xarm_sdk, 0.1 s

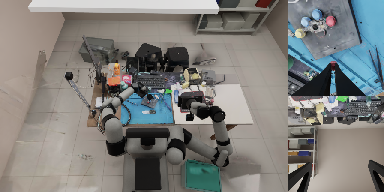R 274 -253 421, 78 -1 -62, 1 100 -1, 89. L 506 20 48, -1 0 -100, -69 72 1, 6. Camera -186 15 1228, 51 -1 -86, -1 -100 0
right.set_servo_cartesian([273.7, -253.2, 421.4, -179.3, 51.6, -180.0])
right.set_gripper_position(840)
left.set_servo_cartesian([505.9, 20.1, 47.9, 179.6, -0.1, -136.5])
left.set_gripper_position(54)

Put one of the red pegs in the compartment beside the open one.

left.set_servo_cartesian([526.9, 70.7, 49.6, 179.6, -0.1, -135.6])
left.set_gripper_position(36)
